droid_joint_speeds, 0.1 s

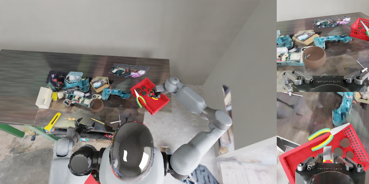R joints 7 45 -52 91 10 -20 -59, 549 -102 162, 21 42 -88, 92 22 33, 21. L joints 128 -73 -75 -137 -28 31 30, 306 343 170, 80 -19 -56, -25 -97 -2, 102. Camera -96 -12 1297, 51 1 -86, 6 -100 3

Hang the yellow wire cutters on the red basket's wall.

[-0.16, -0.05, 0.23, -0.23, 0.42, -0.26, 0.16, 1.00, 0.00, 0.00, 0.00, 0.00, 0.00, 0.00, 0.00, 0.00]
